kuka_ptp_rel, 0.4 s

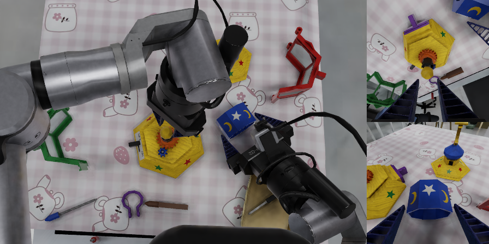R joints 13 -26 17 -125 -34 38 -110, 354 -109 48, 71 50 -50, 58 -82 -1, 91. L joints -96 33 -78 -83 99 94 56, 328 49 146, -16 13 -98, -63 -78 0, 35. Camera 162 15 968, 21 1 -98, 3 -100 0

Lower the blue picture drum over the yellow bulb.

R: PTP_REL {A1 -1.93, A2 1.39, A3 0.60, A4 2.45, A5 0.67, A6 -0.14, A7 -0.26}
R: GRIP(92.4)
L: GRIP(35.5)
